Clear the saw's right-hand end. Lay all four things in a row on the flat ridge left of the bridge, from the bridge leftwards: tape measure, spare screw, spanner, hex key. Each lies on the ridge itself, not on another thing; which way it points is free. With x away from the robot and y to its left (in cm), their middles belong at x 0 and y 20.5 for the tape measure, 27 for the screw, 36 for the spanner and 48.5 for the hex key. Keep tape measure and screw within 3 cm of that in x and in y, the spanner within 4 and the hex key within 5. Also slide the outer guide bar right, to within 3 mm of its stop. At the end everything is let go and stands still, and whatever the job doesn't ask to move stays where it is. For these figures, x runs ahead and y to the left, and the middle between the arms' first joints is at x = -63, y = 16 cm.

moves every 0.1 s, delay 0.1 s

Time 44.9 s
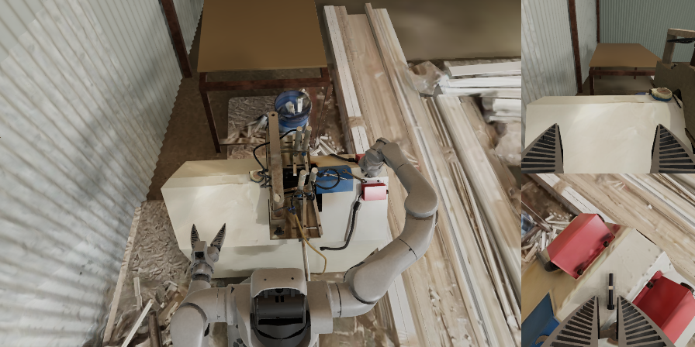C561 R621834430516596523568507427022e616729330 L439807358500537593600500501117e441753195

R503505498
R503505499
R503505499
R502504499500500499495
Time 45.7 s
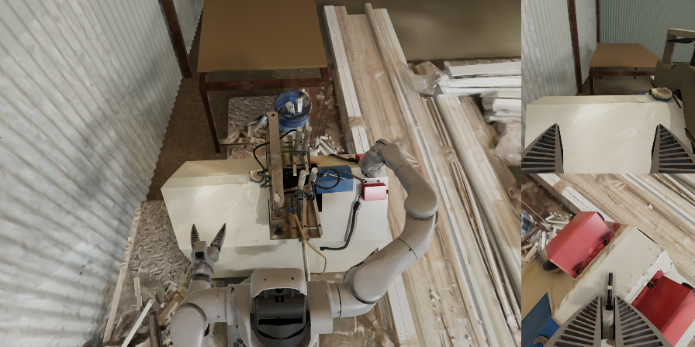C561 R621835430516596524568507427013e616730330 L439807358500537593600500501117e441753195

R502502499499500500495
R501502499499500500495
R498502499500500500495
R497501499500500500495
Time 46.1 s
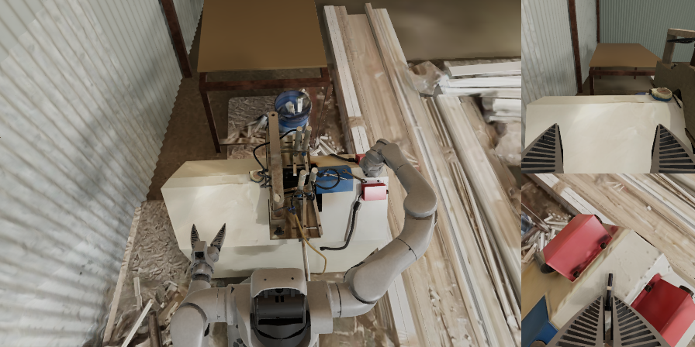C561 R622835430517596523568506427008e616730330 L439807358500537593600500501117e441753195

R500500500500500500495
R500500500500500500507
hold
hold
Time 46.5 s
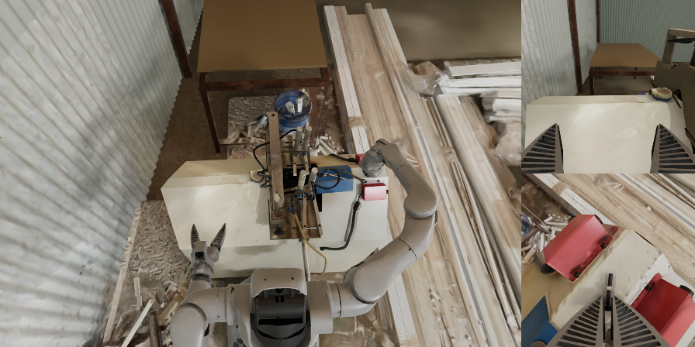C561 R622835430517596524568506427008e616730330 L439807358500537593600500501117e441753195

hold
R499500500500500500514
R500500500500500500510
R500500500500500500506
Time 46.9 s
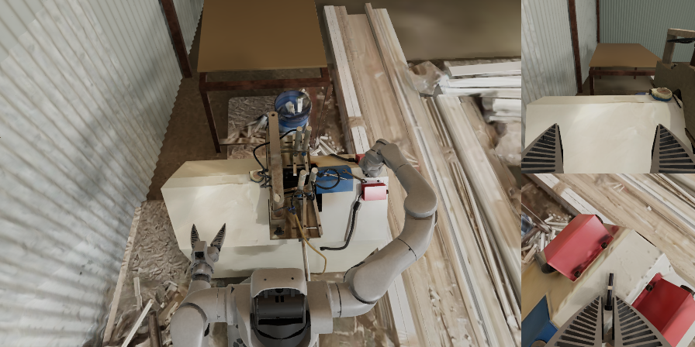C561 R622835430517596524568506427014e616730330 L439807358500537593600500501117e441753195

R501500498
R501500498
R501500499
R500493497499499500509
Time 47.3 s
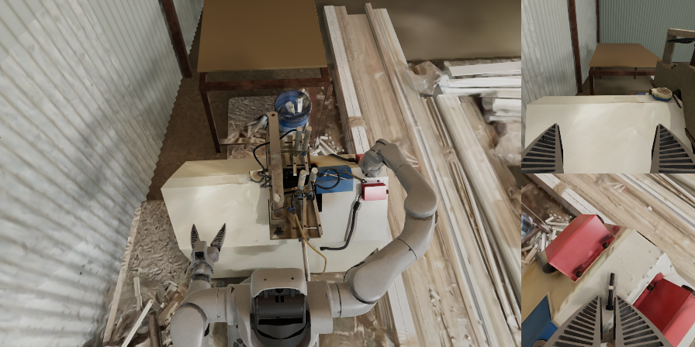C561 R621835430516596524568507427016e616730330 L439807358500537593600500501117e441753195

R498486495498499500509
R497488499500499501505
R497494502
R498497502
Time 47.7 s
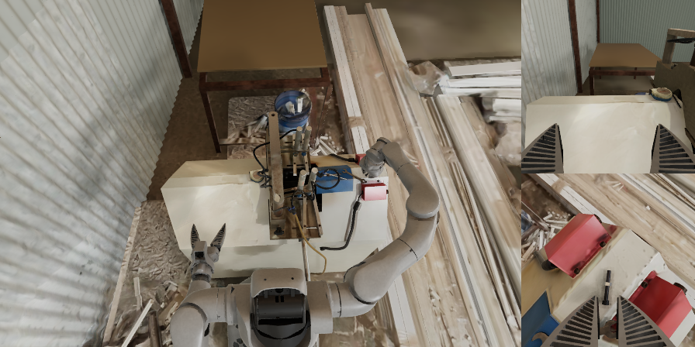C561 R622833428516596522569505428023e617729329 L439807358500537593600500501117e441753195

R498497503
R499497503
R499498502
R499498502
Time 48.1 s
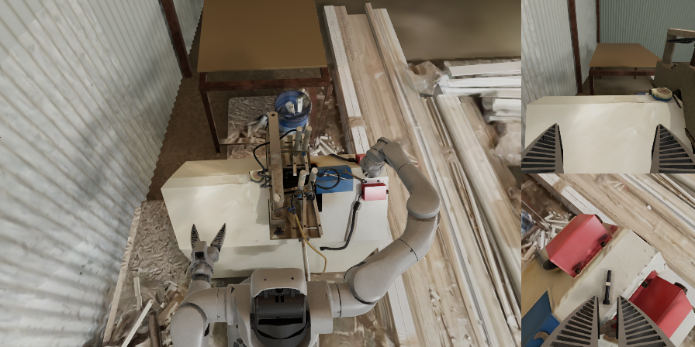C561 R621832429516596523569506428023e617728329 L439807358500537593600500501117e441753195

hold
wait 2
R502503503500505499500
R505507505500509499500
R504508502499506500500
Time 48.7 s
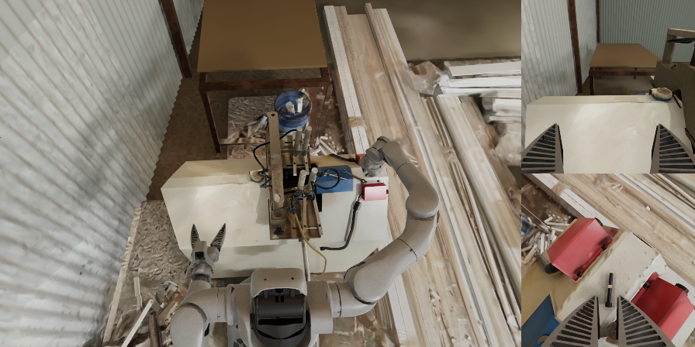C561 R622832430517596523566506425023e616729330 L439807358500537593600500501117e441753195

R502508499
R499508498
R498507497
R499506498
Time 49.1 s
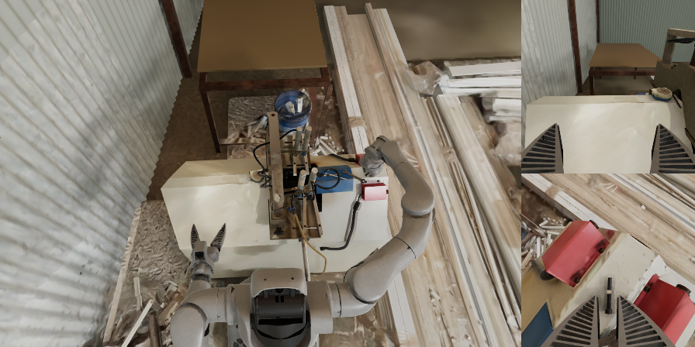C561 R623834431518596522563505423023e614730331 L439807358500537593600500501117e441753195

R499505498500501500496
R499505498
R500505498500500500495e500508499
R501505498e500508499
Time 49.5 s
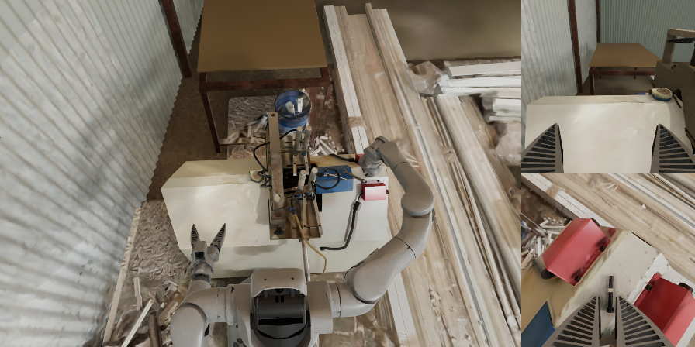C561 R622834432518596523563506423019e614730331 L439807358500537593600500501117e441753195

R504508493498501499495
R503505495498500499495
R501503497499500500495
R501504497499500500495
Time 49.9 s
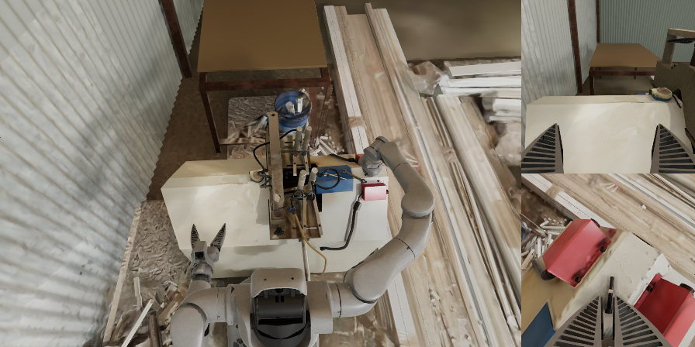C561 R622835431518596522563506423013e614732331 L439807358500537593600500501117e441753195

R501502498500500500495
R500501499500500500495
R500501499500500500495
R500501499500500500495
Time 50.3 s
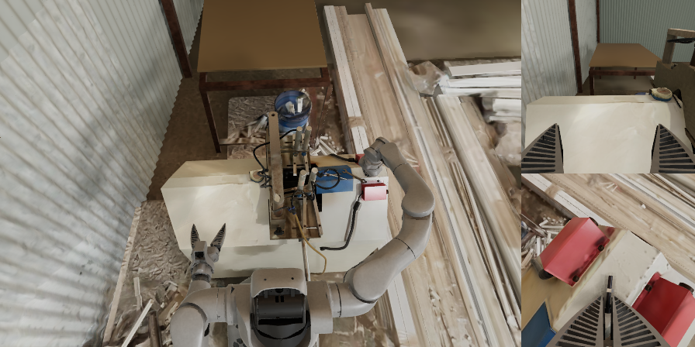C561 R622836431518596522563506423008e615732331 L439807358500537593600500501117e441753195

R500499499499500500507
R500497499
R499493499
R498490500
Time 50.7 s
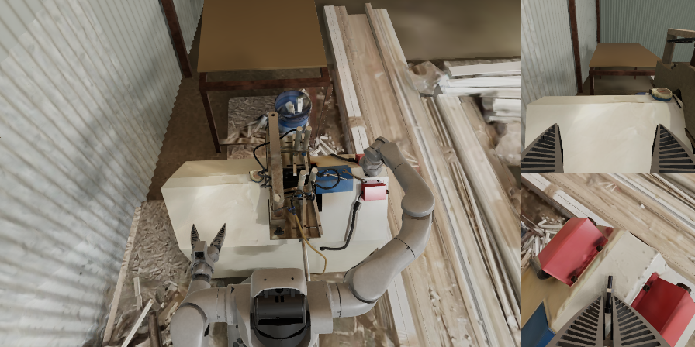C561 R623835430519596521563505423008e615732331 L439807358500537593600500501117e441753195

R498491501
R498494502
R499496502
R499496502
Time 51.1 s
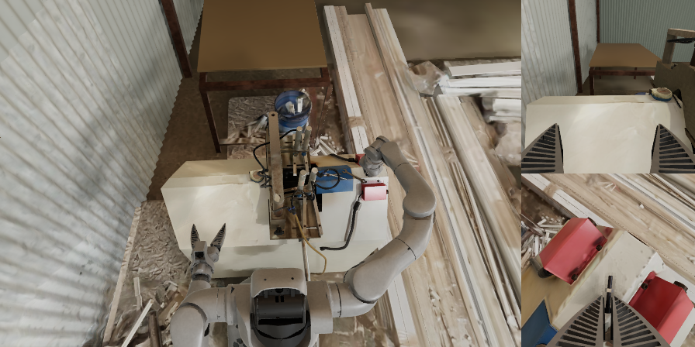C561 R623834430519596521563504423008e615731331 L439807358500537593600500501117e441753195

R499496502
R499497502
R499498502
R500498501
hold
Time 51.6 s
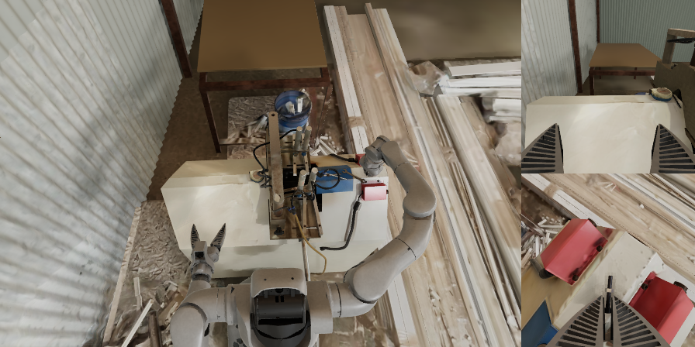C561 R623833430518596521563505422008e615731331 L439807358500537593600500501117e441753195

hold
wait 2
R496484499501499499500
R493468498502497499500
R487456503506493497500
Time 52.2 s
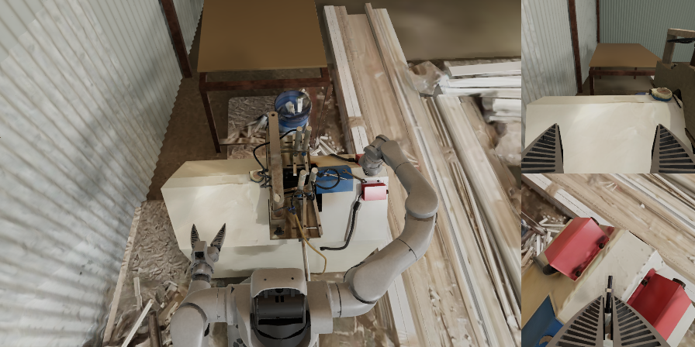C561 R620829429518596521564505424008e616729329 L439807358500537593600500501117e441753195

R482452505509489495500
R476451504510487495500
R477452503511486495500
R476452503511486495500
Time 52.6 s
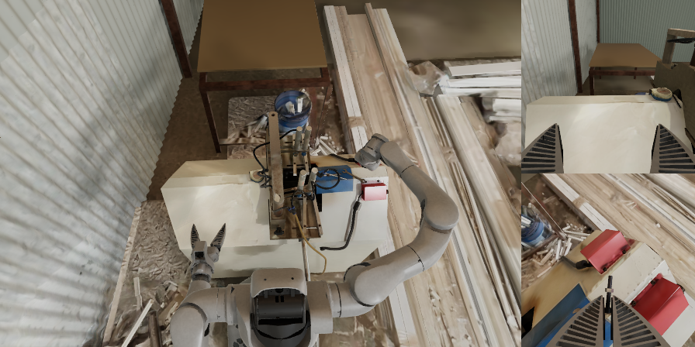C561 R611810430518592536577509437008e622723321 L439807358500537593600500501117e441753195

R475453503510487495500
R472454504510486495500
R469456503509486494500
R464460503508487495500e502485493
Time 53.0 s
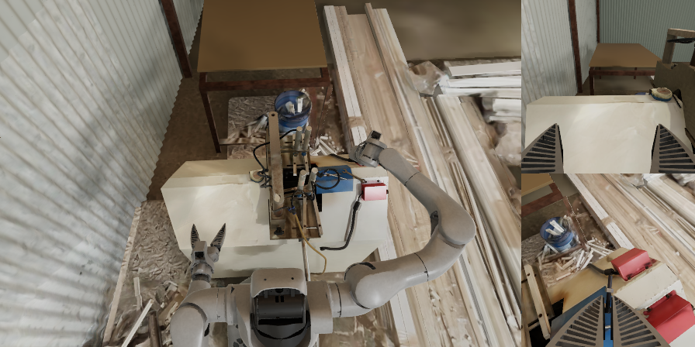C561 R599792431515585551588512455008e626720314 L439807358500537593600500501117e441753195

R461460505508488495500
R463468505507490496500
R467478504505492496500
R470482504504493496500
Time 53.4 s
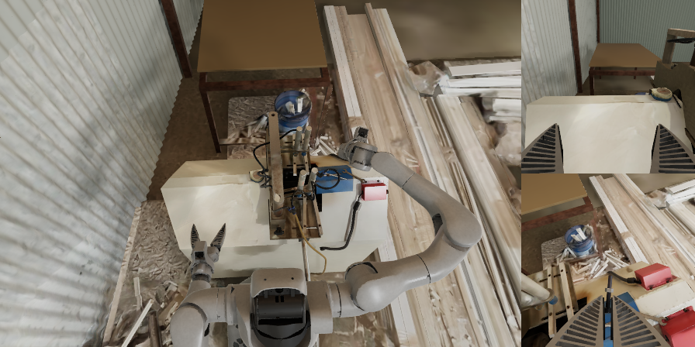C561 R583779431510579560595510470008e626715313 L439807358500537593600500501117e441753195

R469486503503494497500
R467489503503495497500
R466491502502495497500e490477513
R465493501501496498500
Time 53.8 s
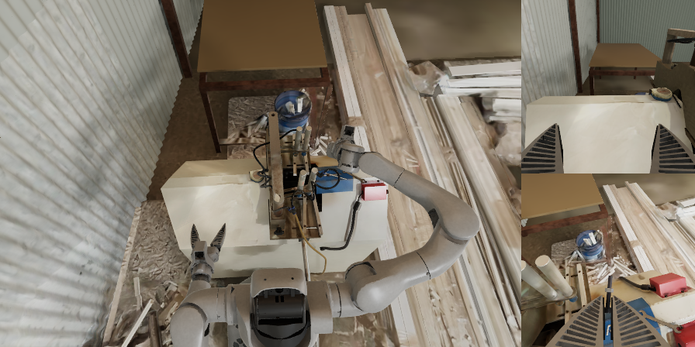C561 R570774431508576564597507479008e623709317 L439807358500537593600500501117e441753195

R463493503502496498500
R463496502501496498500
R463502499499497498500e480477519
R463502500500497498500e477475519
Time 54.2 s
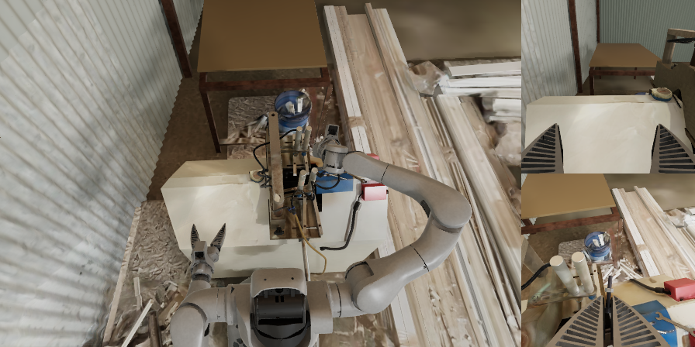C561 R554772431507576565599504485008e616700325 L439807358500537593600500501117e441753195

R464498503501497498500
R464499502500497498500
R463501502500497498500
R465504501500497498500e471481517
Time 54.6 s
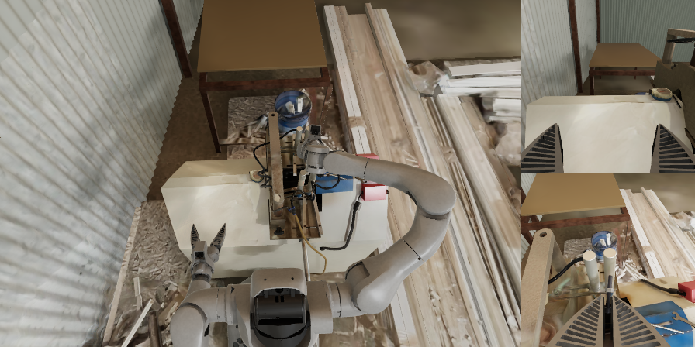C561 R540771431506575566599502489008e608693331 L439807358500537593600500501117e441753195

R464504500499497498500e469479515
R464498503501497498500
R463498503501497498500
R464503501499498498500
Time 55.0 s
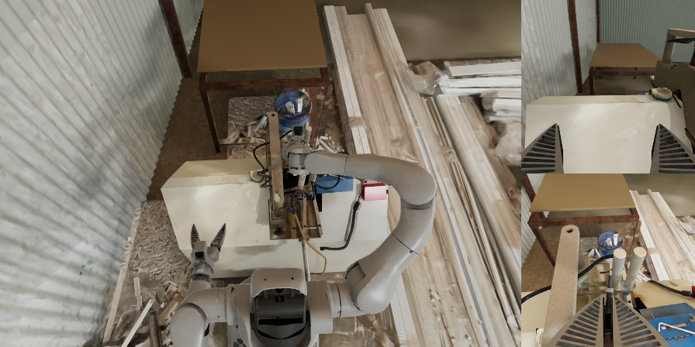C561 R526771431505575566600500493008e596687337 L439807358500537593600500501117e441753195

R464504501499498498500e466489512
R464504501500497498500e467489510
R464500502501497498500
R462499502501497499500
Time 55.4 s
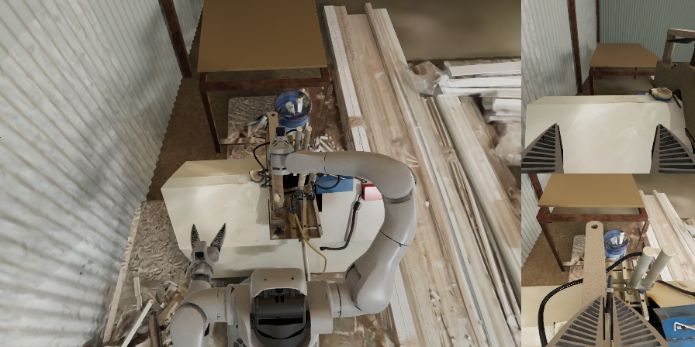C561 R511771430504575566600497497008e584684341 L439807358500537593600500501117e441753195

R464503501500497498500
R464505501499497498500
R464506500499497498500
R464506499499497498500
